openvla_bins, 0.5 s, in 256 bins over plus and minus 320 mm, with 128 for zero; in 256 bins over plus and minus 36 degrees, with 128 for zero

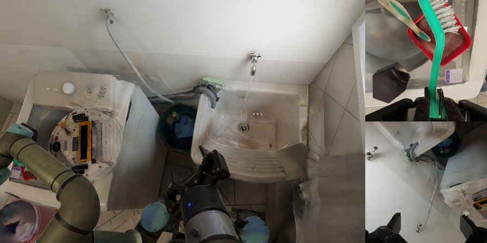R 13 93 500, -16 -44 88, -71 68 20, 88. L -817 169 1003, -23 20 95, -26 93 -25, 13. Camera 1413, -14 -35 -92

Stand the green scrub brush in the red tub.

128 128 128 128 128 128 255 125 130 132 128 127 129 0
